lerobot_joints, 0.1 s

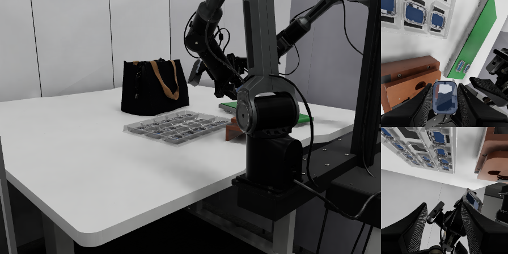R joints 15 109 -61 82 55 38, 345 -32 157, 12 88 -47, -97 1 -24, 50. L joints -23 103 -62 -58 47 -1, 302 27 134, 2 -71 -71, 29 -67 68, 36. Camera -343 810 302, 70 -66 -27, -68 -73 0
{"right_j1.pos": 15.3, "right_j2.pos": 108.5, "right_j3.pos": -61.2, "right_j4.pos": 81.9, "right_j5.pos": 54.6, "right_j6.pos": 38.3, "right_grip.pos": 50, "left_j1.pos": -22.6, "left_j2.pos": 103.2, "left_j3.pos": -61.9, "left_j4.pos": -58.3, "left_j5.pos": 47.0, "left_j6.pos": -0.8, "left_grip.pos": 36}

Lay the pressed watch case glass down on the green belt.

{"right_j1.pos": 15.3, "right_j2.pos": 108.5, "right_j3.pos": -61.2, "right_j4.pos": 81.9, "right_j5.pos": 54.6, "right_j6.pos": 38.3, "right_grip.pos": 50, "left_j1.pos": -17.3, "left_j2.pos": 107.0, "left_j3.pos": -63.2, "left_j4.pos": -68.7, "left_j5.pos": 53.2, "left_j6.pos": -14.6, "left_grip.pos": 31}
